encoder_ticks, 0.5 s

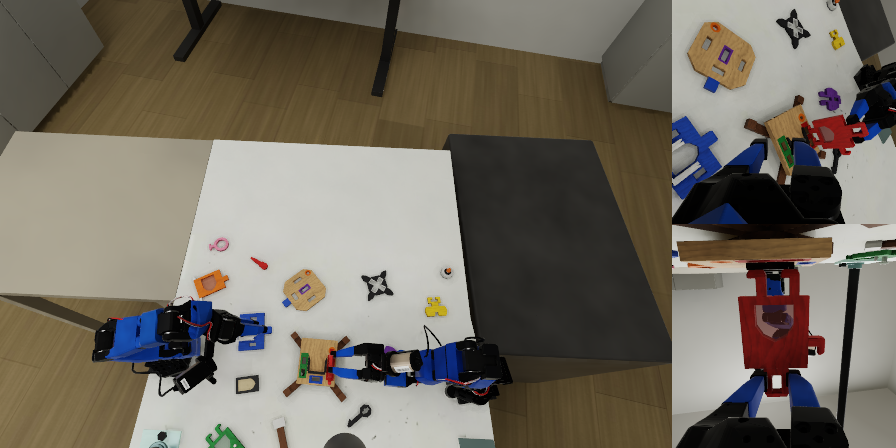R joints 11 5 64 -68 92, -11 -29 114, -1 100 0, -100 -1 3, 19. L joints -21 -66 48 61 -30, 41 127 145, 18 -71 -68, -38 -69 62, 23. Camera -90 -19 824, 47 2 -88, 8 -100 2
2178,2107,2773,1270,3091,19,1804,1293,2589,2747,1707,23

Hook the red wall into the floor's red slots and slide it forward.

2169,2202,2762,1183,3090,0,1804,1293,2589,2747,1707,24
